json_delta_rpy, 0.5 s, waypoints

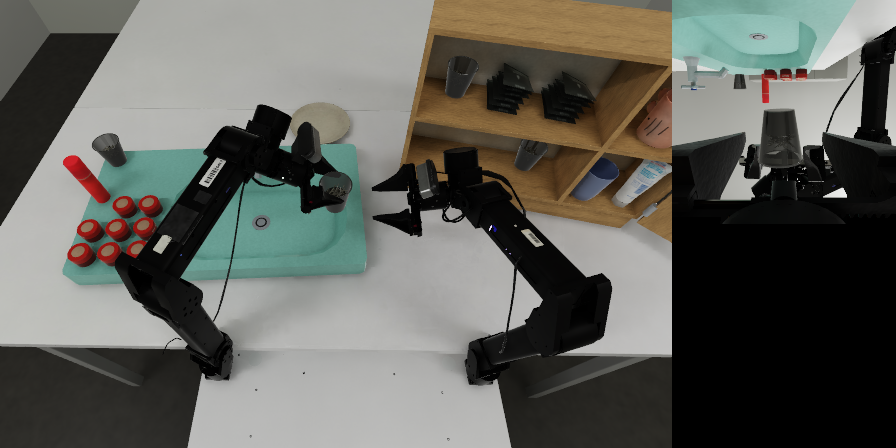R 280 -54 192, 2 97 -23, -100 2 1, 74. L 287 35 234, 8 -81 -58, 100 9 1, 65. Camera -193 29 837, 54 1 -84, 1 -100 0

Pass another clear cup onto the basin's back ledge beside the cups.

{"right": {"position": {"x": 16.2, "y": -108.5, "z": -19.5}, "rotation": {"roll": 0.2, "pitch": -0.2, "yaw": -30.1}, "grip": 0.93}, "left": {"position": {"x": 50.4, "y": 134.4, "z": -13.8}, "rotation": {"roll": -0.3, "pitch": 0.4, "yaw": 27.2}, "grip": 0.59}}
